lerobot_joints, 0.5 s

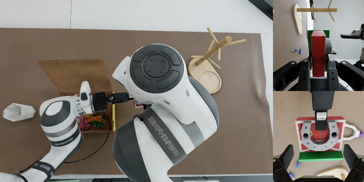R joints 35 15 0 -85 -3 101 -63, 529 -41 239, 2 -3 -100, 99 16 2, 88. L joints -12 9 -14 -127 -110 116 50, 528 -6 189, 18 -98 -7, 2 -6 100, 28. Camera 462 0 751, 15 -2 -99, 1 -100 2
{"right_j1.pos": 34.6, "right_j2.pos": 15.3, "right_j3.pos": 0.3, "right_j4.pos": -84.9, "right_j5.pos": -3.2, "right_j6.pos": 100.7, "right_j7.pos": -62.9, "right_grip.pos": 100, "left_j1.pos": -12.2, "left_j2.pos": 9.2, "left_j3.pos": -13.7, "left_j4.pos": -127.1, "left_j5.pos": -110.5, "left_j6.pos": 115.9, "left_j7.pos": 50.5, "left_grip.pos": 33}

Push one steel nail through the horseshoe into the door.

{"right_j1.pos": 29.1, "right_j2.pos": -5.8, "right_j3.pos": -1.5, "right_j4.pos": -112.6, "right_j5.pos": 6.4, "right_j6.pos": 112.9, "right_j7.pos": -68.7, "right_grip.pos": 100, "left_j1.pos": -12.2, "left_j2.pos": 9.2, "left_j3.pos": -13.7, "left_j4.pos": -127.1, "left_j5.pos": -110.5, "left_j6.pos": 115.9, "left_j7.pos": 50.5, "left_grip.pos": 0}
